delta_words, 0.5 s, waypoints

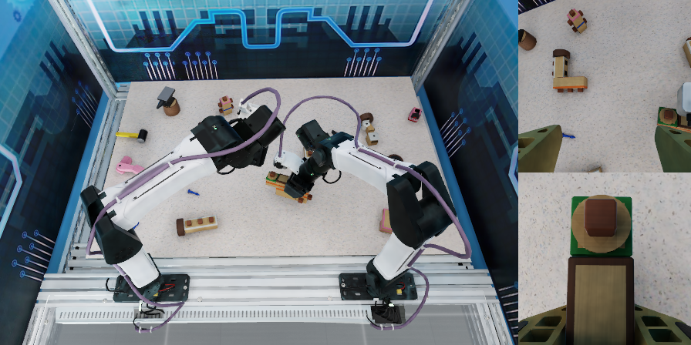R 75 851 434, -47 89 -1, 38 21 90, 31. L -54 656 456, -4 75 65, 96 21 -19, 66. Camera 933, -2 87 49, 100 2 0

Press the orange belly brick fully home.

R left 3 down 20 away 11 tipaway 12 ccw 5 tipleft 1 close 14 L right 17 up 7 near 1 tipnear 1 cw 2 tipright 4 open 1
